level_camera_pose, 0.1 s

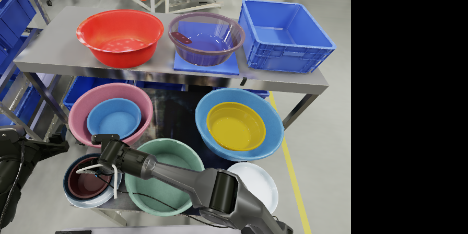R -207 609 231, -37 91 21, -91 -32 -25, 16. L -329 418 253, -16 34 93, -99 -3 -16, 85. Camera 701, 4 80 60, 100 -4 0
R448652308463591521409468475016 L418605313484534593401497484085

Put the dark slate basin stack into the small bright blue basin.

R457643306462590521409467475015 L418609312485542590401500484085
